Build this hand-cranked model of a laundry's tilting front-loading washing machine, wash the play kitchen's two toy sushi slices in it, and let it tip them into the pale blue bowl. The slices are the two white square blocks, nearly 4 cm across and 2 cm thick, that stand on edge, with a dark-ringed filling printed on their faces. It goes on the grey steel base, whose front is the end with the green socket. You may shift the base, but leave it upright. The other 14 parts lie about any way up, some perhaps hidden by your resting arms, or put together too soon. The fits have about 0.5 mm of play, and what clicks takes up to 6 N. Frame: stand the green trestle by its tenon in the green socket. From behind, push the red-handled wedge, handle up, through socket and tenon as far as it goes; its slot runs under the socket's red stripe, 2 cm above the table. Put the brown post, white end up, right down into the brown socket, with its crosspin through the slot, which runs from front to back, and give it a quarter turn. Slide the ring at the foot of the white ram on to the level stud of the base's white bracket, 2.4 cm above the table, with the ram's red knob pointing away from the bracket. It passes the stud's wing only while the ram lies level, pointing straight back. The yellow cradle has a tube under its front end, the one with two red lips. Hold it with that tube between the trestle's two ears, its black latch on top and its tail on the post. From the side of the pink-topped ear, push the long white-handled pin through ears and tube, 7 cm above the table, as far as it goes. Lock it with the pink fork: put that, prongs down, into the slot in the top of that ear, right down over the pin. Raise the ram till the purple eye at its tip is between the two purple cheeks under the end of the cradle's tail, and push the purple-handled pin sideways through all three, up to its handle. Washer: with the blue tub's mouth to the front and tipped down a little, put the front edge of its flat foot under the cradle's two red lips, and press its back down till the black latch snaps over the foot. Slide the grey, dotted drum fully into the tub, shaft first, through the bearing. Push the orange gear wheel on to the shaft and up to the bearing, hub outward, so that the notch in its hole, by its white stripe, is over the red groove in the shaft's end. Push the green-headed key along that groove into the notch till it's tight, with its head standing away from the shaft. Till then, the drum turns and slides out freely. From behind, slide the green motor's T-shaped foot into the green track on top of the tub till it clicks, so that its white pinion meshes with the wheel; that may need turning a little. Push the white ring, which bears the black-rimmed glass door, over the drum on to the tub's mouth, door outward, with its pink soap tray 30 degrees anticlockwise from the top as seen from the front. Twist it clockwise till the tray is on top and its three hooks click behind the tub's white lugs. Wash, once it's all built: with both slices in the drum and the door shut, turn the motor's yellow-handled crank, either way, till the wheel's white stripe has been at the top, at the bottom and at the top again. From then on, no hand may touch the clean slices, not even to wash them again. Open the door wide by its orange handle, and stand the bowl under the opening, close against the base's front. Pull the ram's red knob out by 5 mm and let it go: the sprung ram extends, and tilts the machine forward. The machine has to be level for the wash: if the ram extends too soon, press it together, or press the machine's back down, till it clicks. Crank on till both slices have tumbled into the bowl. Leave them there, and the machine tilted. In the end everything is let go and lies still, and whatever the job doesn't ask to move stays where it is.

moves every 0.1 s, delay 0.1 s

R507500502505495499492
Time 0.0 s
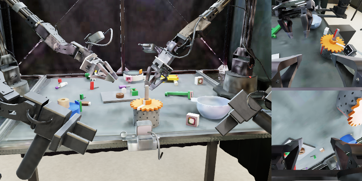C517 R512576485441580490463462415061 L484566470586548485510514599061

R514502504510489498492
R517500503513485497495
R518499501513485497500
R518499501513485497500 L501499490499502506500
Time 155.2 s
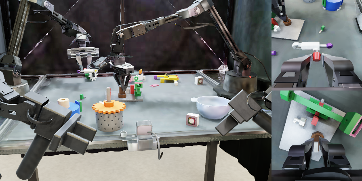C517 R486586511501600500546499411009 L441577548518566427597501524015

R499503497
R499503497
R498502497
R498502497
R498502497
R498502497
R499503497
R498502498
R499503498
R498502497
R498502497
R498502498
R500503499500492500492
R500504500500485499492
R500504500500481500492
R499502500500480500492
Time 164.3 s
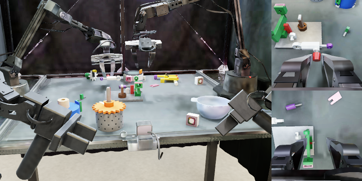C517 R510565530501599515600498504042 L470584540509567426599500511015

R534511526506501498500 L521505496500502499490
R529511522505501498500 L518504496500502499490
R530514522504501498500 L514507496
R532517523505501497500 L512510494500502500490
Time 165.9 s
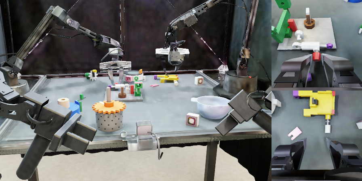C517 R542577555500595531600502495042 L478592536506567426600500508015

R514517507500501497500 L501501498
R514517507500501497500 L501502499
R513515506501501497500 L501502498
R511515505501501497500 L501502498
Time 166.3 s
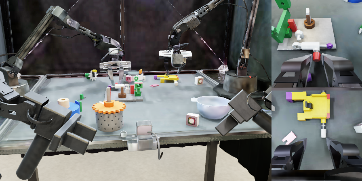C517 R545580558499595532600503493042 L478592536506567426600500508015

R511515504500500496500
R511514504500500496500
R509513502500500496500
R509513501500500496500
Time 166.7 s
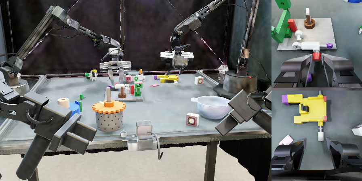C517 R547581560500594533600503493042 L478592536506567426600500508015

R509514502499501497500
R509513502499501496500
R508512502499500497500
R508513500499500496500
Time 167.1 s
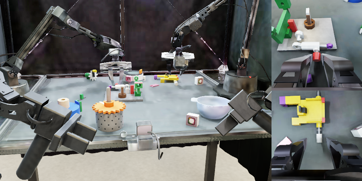C517 R549582561499594534600504492042 L478592536506567426600499508015

R507512500500500496500
R507511499500500496500
R506511499499500496500
R506511498499499496500
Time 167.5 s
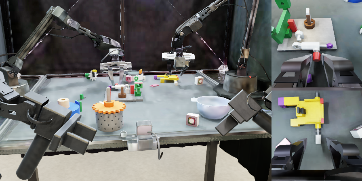C517 R549583562500594534600504491042 L478592536506567426600499508015

R505510498499499496500
R505510498499499496500
R505510498499499496500
R505511498499499496500
R505511498499499496500
R505510498499499496500
R505510498499499496500
R505510498499499496500
R505510498499499496500
R505510498499499496500
R504509498499499497500
R504509498499500497500
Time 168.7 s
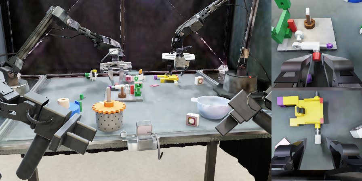C517 R550583561500594534600503491042 L478592536506567426600499508015

R504508499499499497500
R504508499499499497500
R504508499499500497500
R504508499499500497500
R504508498499500497500
R504508499499500497500
R504508499499499497500
R504508498499499497500
R504508498499500497500 L500500498
R504507499499500497500 L500501495
R504508499499500497500 L500501494
R503507499499500497500 L501499495
R503507499499500497500 L502498497
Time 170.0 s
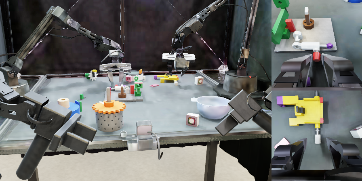C517 R550583561500594534600503492042 L477594534506567426600500508015

R503507499499500497500 L502497498
R504508499499499497500 L502496499
R503508499499499497500 L502496500
R503505500 L502496500
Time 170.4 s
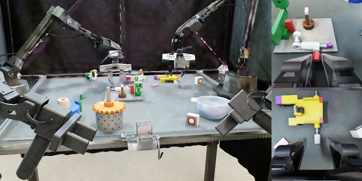C517 R550584561501594534600502492042 L478594533506566425600500508015

R503505499 L502496500
R503505499 L502496500
R502505500 L502497500
R502505499 L501496500
R503505500 L501497501
R502505500 L501496501
R502505499 L501496501
R502505499 L501496501
R503504500 L501496501
R503504500 L501497500
R502505499 L501496501
R503505500 L501497500
R502504499 L500497501
R503505499 L500497502
R502504499 L500498501
R502505499 L500498501
R502504500 L501497501
R503505500 L500497502
R502504499 L500498501
R503505499 L500498502
R502505499 L500498502
R502504499 L500498502
R502504499 L500498502
R502504499 L500498501
R502504499 L500498502
R502504499 L500498502
R502504500
R502504500
R502504500
R502503500 L500498501
R502503500
R502503500
R502503500
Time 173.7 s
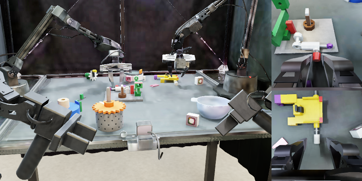C517 R550584561501594533600502492042 L478593533506567426600499508015

R502503500
R502503499
R501502499
hold
hold
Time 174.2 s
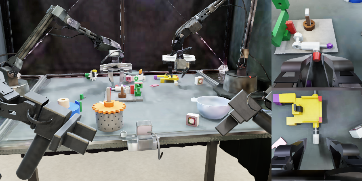C517 R551585561502594533600501492042 L478593533506567426600499508015

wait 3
L500500498
L500499496
L500499494
L500500494
L501501493
L502500493
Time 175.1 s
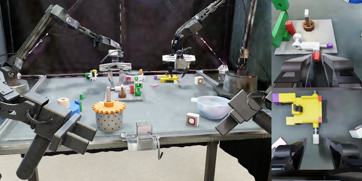C517 R551585561502594533600501492042 L478593532506567426600499508015

L502501492
L502500491
L502501490
L502500488
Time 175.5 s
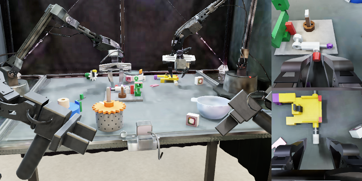C517 R551585561502594533600501492042 L478593532507568427600499509015

L502501489
L503501489
L503501489
L503501489
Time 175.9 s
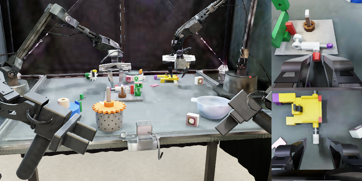C517 R551585561502594533600501492042 L478593532508568427600499510015

L502501490
L503501490
L503501489
L503501489
L502501490
L503501489
L503501489
L502501490
L502501490
L502502490
L502501489
L503501490
L502502492
L502503496
L502502499
L502503499
L502504499
L501505499
L502504499
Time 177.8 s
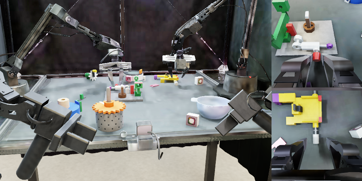C517 R551585561502594533600501492042 L478592532507568427600499508015

L501505499
L501506498
L501505499
L501505499
L502505498
L501506498
L501505499
L501505499
L501506498
L501505498
L501505499
L501505499
L501508500
L501510503
L501509503
L501506501
L501503501
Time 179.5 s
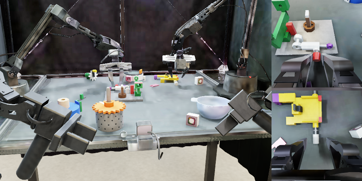C517 R551585561502594533600501492042 L478592532507567426600499508015

L501503501
L501503501
L501504501
L501504501
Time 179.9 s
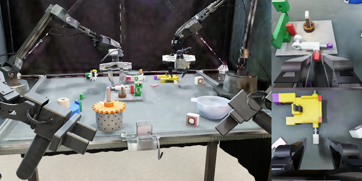C517 R551585561502594533600501492042 L478592532506567426600499508015

L501504502
L501504501
L501504501
L501504501
L501504501
L501504501
L501504501
L501503501
L500503500
L500502501
L500503500
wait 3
L500502500
hold
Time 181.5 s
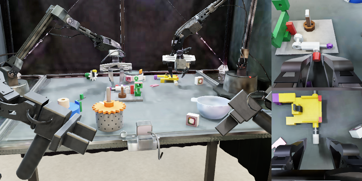C517 R551585561502594533600501492042 L478593533506567426600499507015

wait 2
L499501499
L499501498
L499501497
L499501496
L498500496
L498500495
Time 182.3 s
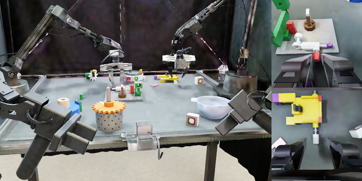C517 R551585561502594533600501492042 L479593533506567426600499508015

L499499495
L499499495
L499499494
L499498495
L499498494
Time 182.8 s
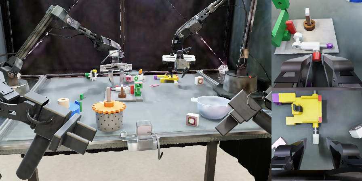C517 R551585561502594533600501492042 L478594532506567426600499508015

L500498494
L500497493
L500497493
L500497493
L500496493
L500496493
L500497493
L500496493
L500496493
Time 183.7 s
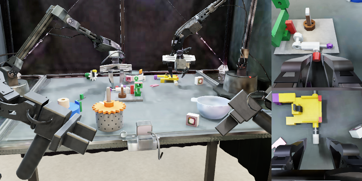C517 R551585561502594533600501492042 L478594532507567426600499509015

L500496493
L500496493
L500496493
L500496493
L501497494
L501498495
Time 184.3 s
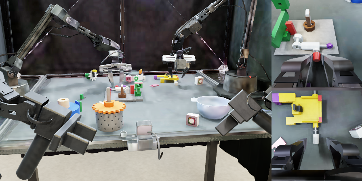C517 R551585561502594533600501492042 L478593532507567426600499509015

L501500496
L501499496
L501499496
L501499495
L500499495
L500499496
L501499495
L501499495
L500499496
L500499496
L501499495
L502499496500501500490
L502498497
L503498497
L502498497
L502498496
L502498496
L501499495
L501499495
L501499495
L501499494
L501499494
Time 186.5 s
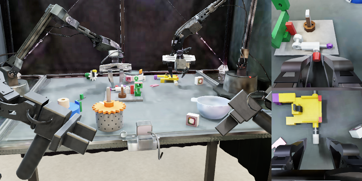C517 R551585561502594533600501492042 L478593531508567426600499510015

L501499494
L501499494
L500499495
L500499498
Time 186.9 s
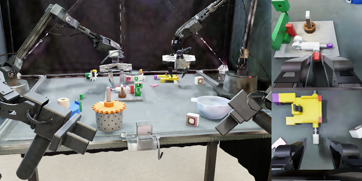C517 R551585561502594533600501492042 L479593530507567426600499508015

L499499503
L499499505
L499499505
L499499505
L499499505
L500499504
L500499504
L500499504
L500499504
L500499504
L500499504
L500499504
L500499504
L499499503
L499499502
L499498499
L499499498
L499499496
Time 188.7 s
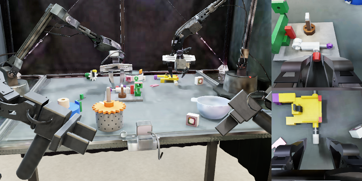C517 R551585561502594533600501492042 L479593529506567426600499508015

L499499495
L500500494
L500500494499500498490
L500501494499500496490
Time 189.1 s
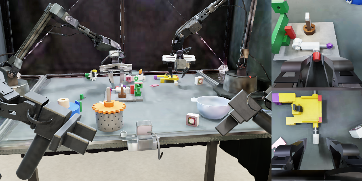C517 R551585561502594533600501492042 L479593529507568427600499509015

L500502495500501495490
L501501495500501495490
L500501495499501497490
L500501495
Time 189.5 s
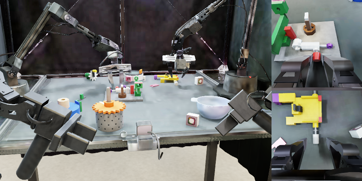C517 R551585561502594533600501492042 L479594528511568427599494509015

L501500495
L500500495
L500501495
L500500495
L500501495
L501500496
L500501495
L500501495
L500501495
L501500496
L501500496
L500501496
L500501496
L501500496
L500501496
L501501495
L500501496
L500501498499501500514
L501502500499501500512
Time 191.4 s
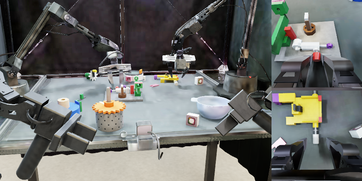C517 R551585561502594533600501492042 L479594528511567427599493509016

L501501500500500500509
L501501501
hold
hold
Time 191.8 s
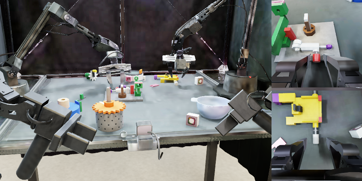C517 R551585561502594533600501492042 L479593528511567427599493508026

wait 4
R502509501500499499500 L499491507500500500515
R502516503 L498481514500500500515
R503518503500498499500 L498469518500500500508
R503515503 L498462519
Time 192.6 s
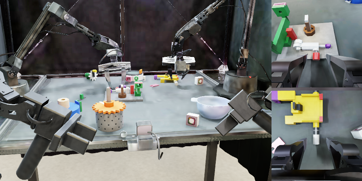C517 R550588561502594533600500494042 L478590531511567426599493508039

R503511504 L499463516
R503511504 L504465519504496502500
R503512505 L508466522507491504500
R503508504 L507476516506493503500
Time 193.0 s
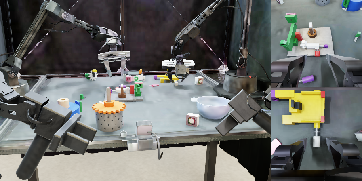C517 R550592562501594533600500495042 L478578537512568428599496512040

R504507503 L508486516507491504500
R504507503 L510495518508488507500
R503507502 L513497521509485507500
R504506502 L514499521509484507500
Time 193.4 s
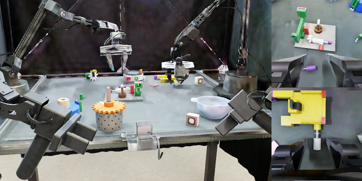C517 R550594563501594533600500495042 L481574544516576437596503527040

R503503502500500500500 L515499521509483507500
R502501502 L516498521508483506500
R503501502 L517498520508483505500
R503501501 L517499519508483505500
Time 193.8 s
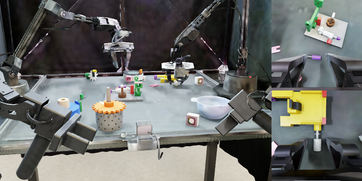C517 R550594564501594533600501495042 L484573551521582447589507546040

R504502501 L518501517507483505500
R504502501 L519502517507482504500
R504502501 L521505514506482504500
R504502500 L522506514506482503500
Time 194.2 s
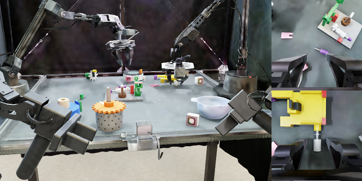C517 R550594564501594533600501495042 L489572558527587460575508566040

R503501500 L523506512505482502500
R503501500 L524506512505482502500
R503501501 L525507511504482501500
R503501500 L526509510504482501500
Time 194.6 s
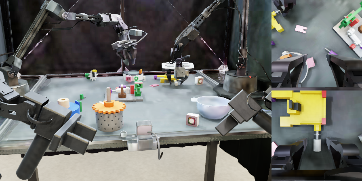C517 R550595564501594533600501495042 L495572563532590472556506582040

R503501500 L526509509504481500500
R502501500 L527510508504481499500
R503501500 L529509508503481498500
R502501500 L529511507503481498500
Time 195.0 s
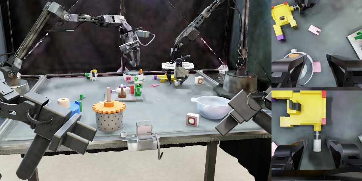C517 R550595564501594533600501495042 L502574566537591483534503594040

R503501500 L530511506503482497500
R502501500 L531511505502482496500
R502501500 L531511504502482495500
R503501500 L530511504502482495500
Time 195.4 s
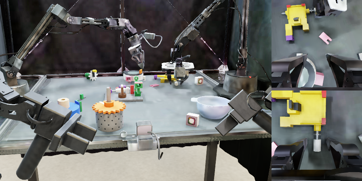C517 R550595564501594533600501495042 L510577569543590495510501599040

R503501500 L522508502502489496500
R502501500 L520507500501491497500
R502501500 L519506501501491496500
R502501500 L517506501501492497500
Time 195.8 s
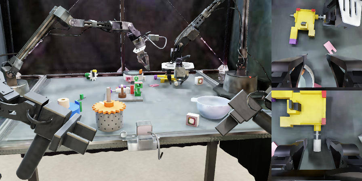C517 R550595564501594533600501495042 L516580570546589502494501600040

R503501500 L517506500502494497500
R503501500 L515506500501494497500
R502501500 L515505500501495497500
R502501500 L512503500501497498500
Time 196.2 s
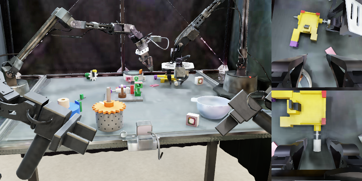C517 R550595564501594533600501495042 L520581570549587506485502599040

R502501500 L512504499502497498500
R502501500 L514503499502496497500
L512503499501497498500
L510504498501498498500
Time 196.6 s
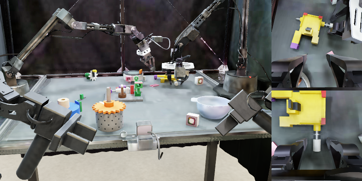C517 R550595564501594533600500495042 L522582571550586509480502598040

L510503499501497498500
L509502499
L507503498
L507502498
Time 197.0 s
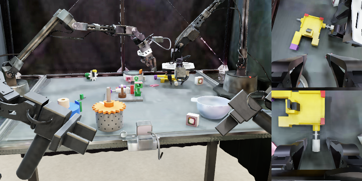C517 R551595564502594533600500495042 L523582571551586510476502597040

L506501499
L506502499
L507501498
L506501499
L506501499
L506501499
L506501499
L506501499
L505501498
L503500498
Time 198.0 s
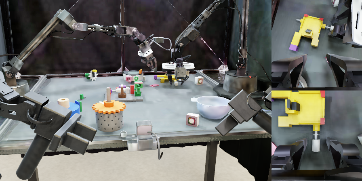C517 R551595564501594533600500495042 L524583571551585511476502597040

hold
hold
hold
hold
R500500500500500500460
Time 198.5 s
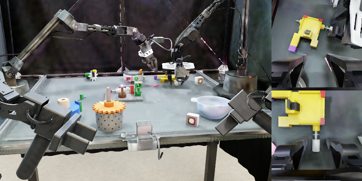C517 R551595564501594533600500495042 L525583571551585511477502597040

R500499501500500500460
R500500500500500500472
R500500500500500500485
R500500500500500500486
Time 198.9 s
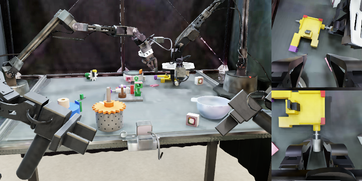C517 R551595564502594533600500495015 L525583571551585511477501597040

R500500500500500500486
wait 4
R500499500500497501490
R500498499501494501490
R500498499501492500490
R500499499500491500490
R499499499500491501490
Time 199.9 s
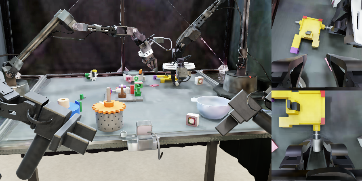C517 R551595564499594534600500503015 L525583571551585511477501597040

R499498499500492501490
R499498499500492501490
R499498498500492500490
R500498495500493501490
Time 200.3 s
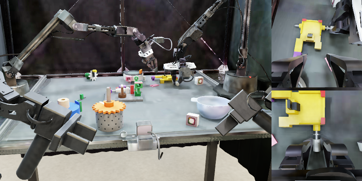C517 R551595563496594533599500512015 L525583571551585511477501597040

R501499492500493501490
R501499489500496501490
R501499486
R501499483
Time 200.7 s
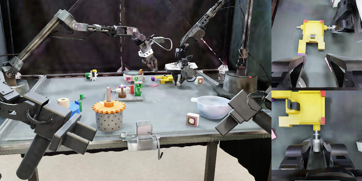C517 R552595561493594533598501517015 L525583571551585511477501597040

R501499483
R501499488
R501499490
R501499491
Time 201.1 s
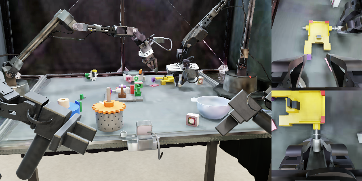C517 R552595557493594532598501518015 L525583571551585511477501597040

R501499490
R500499490
R500499490
R500499491
